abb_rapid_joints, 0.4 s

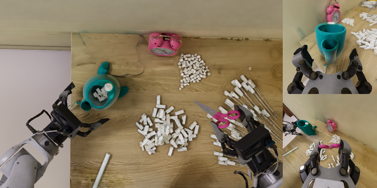R joints -74 -67 74 -109 -61 -11 46, 509 -111 219, 73 51 -46, 56 -83 -2, 61. L joints 52 -56 -33 -48 57 -28 28, 530 202 60, 67 -69 -28, -72 -70 -1, 119. Camera 612 150 949, -7 -9 -99, 1 -100 9
T_ROB_R: MoveAbsJ [-74.1,-67.3,74.2,-108.7,-60.7,-10.8,46.3], vmax, fine, tool0;
T_ROB_R: g_MoveTo 60.7;
T_ROB_L: MoveAbsJ [52.3,-56.0,-33.0,-48.3,56.9,-27.9,28.0], vmax, fine, tool0;
T_ROB_L: g_MoveTo 119.4;

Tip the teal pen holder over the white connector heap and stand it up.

T_ROB_R: g_MoveTo 19.9;
T_ROB_L: MoveAbsJ [49.0,-61.2,-32.0,-40.8,58.2,-29.8,29.4], vmax, fine, tool0;
T_ROB_L: g_MoveTo 78.9;
